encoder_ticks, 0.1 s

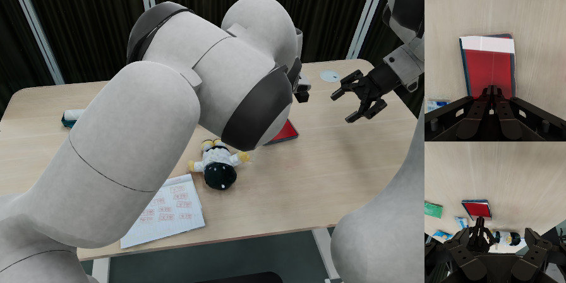R joints -7 28 -24 -112 47 100 -19, 503 -365 138, -6 70 -71, -99 -13 -4, 85. L joints -57 48 22 -90 -23 134 13, 540 -181 33, -2 0 -100, -99 -12 2, 1. Camera -138 40 740, 67 -4 -74, -7 -100 -1
1973,2365,1776,772,2578,3187,1834,85,1400,2598,2293,1019,1784,3567,2195,1

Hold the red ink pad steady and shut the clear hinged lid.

1981,2319,1758,742,2537,3163,1861,85,1389,2588,2295,989,1778,3598,2181,0
